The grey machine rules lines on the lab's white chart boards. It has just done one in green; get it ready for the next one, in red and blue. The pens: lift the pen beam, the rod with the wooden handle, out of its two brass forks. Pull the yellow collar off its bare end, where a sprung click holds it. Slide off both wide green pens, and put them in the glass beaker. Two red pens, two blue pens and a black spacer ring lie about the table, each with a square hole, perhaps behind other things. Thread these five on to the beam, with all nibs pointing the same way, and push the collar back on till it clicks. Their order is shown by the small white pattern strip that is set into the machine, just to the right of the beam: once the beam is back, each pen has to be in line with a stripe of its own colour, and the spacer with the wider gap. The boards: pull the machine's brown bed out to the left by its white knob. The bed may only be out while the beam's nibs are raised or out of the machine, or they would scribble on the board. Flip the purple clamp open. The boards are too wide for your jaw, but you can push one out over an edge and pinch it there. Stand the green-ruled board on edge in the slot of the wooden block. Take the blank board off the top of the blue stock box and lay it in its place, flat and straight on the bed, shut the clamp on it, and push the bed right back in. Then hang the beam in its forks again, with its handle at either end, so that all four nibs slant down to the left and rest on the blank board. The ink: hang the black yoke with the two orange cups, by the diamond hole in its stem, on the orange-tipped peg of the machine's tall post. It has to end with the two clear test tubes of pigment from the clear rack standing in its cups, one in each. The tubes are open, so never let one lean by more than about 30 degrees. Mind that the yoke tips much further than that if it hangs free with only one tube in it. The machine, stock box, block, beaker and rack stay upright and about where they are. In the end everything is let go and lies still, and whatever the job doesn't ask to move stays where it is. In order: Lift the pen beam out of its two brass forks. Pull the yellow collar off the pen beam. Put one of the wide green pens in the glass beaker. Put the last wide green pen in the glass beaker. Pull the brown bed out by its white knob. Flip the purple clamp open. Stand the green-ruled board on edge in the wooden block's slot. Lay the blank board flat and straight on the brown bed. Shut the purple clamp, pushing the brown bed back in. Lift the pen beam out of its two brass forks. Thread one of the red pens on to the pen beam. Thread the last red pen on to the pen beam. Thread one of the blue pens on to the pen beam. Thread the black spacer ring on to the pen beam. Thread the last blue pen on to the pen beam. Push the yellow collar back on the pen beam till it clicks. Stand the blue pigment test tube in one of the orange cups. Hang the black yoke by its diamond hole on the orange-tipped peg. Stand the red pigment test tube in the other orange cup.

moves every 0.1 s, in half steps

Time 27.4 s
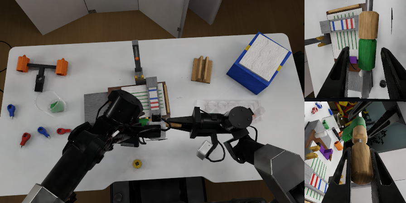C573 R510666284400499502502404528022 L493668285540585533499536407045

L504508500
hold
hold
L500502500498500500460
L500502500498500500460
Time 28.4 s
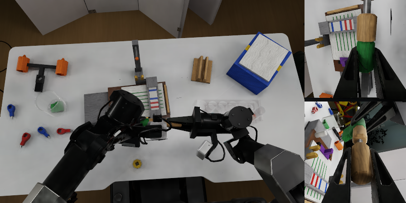C573 R510667284400499503501404528022 L494669285540585532499536407022

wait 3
L482498503510500501490
L462496504522500499490
L440498501518498501490
L424498498510496503490
L418498500506496500490
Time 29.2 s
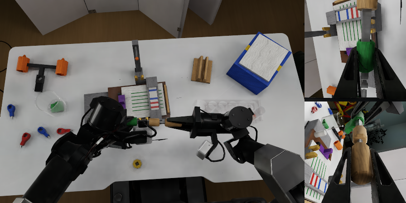C573 R510667284400499503502404528022 L483669285541581542498546411022

L412498501
L408498501504496500490
L408498501
L410498499
L408498499502496500490
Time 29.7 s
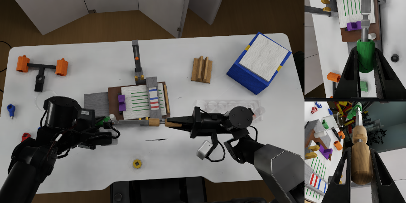C573 R510666284400499503502404528022 L462669286541580543497549413021

R486502507490508501490 L407502511494480498490
R471504512482518503490 L407504523486462493490
R455508518472528506490 L412506533482448491490
R447514523461534510490 L416512539476440491490
R445522519457536512490 L424514540478438491490
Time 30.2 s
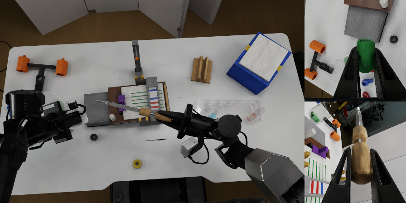C573 R502665290404495528518413546022 L441670292530584546536534413021

R447528517455538514490 L430514542480438491490
R453528509457540518490 L434512542482438491490
R460528504461540520490 L435514547484438491490
R466526496463540524490 L437516547485438489490
R470526494463540526490 L437518547485440487490
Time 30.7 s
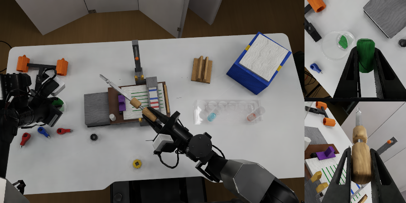C573 R494671294425495566556441559022 L426673302513589544581516444021

R476526491466540528490 L433522546485440485490
R481526489468540528490 L429526544485438483490
R487530489470540530490 L432530540489440485490
R489530487472540533490 L434534538491442487490
R491534485476542533490 L450528527494456492490
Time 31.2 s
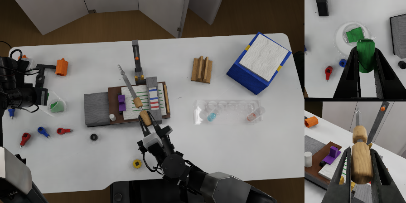C573 R493676293459498591589479539022 L410680312505592538600498492021

R491534483480542533490 L463520520498470496490
R493544480484540533490 L481510509498486498490
R497554478488540531490 L492500504
R495560484493524516490
R492558492498506502490
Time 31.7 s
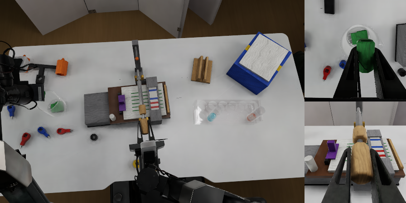C573 R492685289488501599599506511022 L407682313503593538600497501021

R498538498
R502520500
R502508500
R502506500
R502506500
R502506500
R502506500
R502504500
hold
R502512504500502500490 L500514498
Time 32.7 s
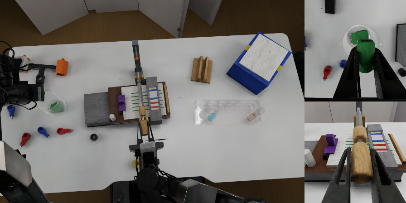C573 R493688289489501599599506511022 L407683314502593538600497502021

R504522508502504498490 L500530498502500500490
R502526506 L502552494
R502526504 L502562492
R502522502 L502562492
R502518500 L502556492
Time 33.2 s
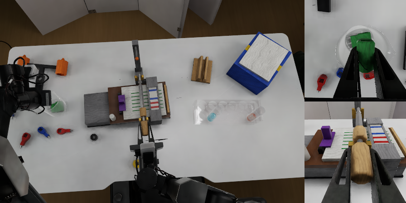C573 R493694290490500600599505509022 L407697313502593538600497502021

R500518500 L502542496
R500518500 L502534496
R500512500 L502516498
R502508500 L500504498
L500494502
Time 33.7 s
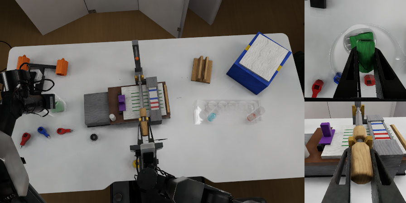C573 R492696290490500600599506510022 L407703313503593537600497502021

L500494500
L500496500
L500494500
L500496500
hold
hold
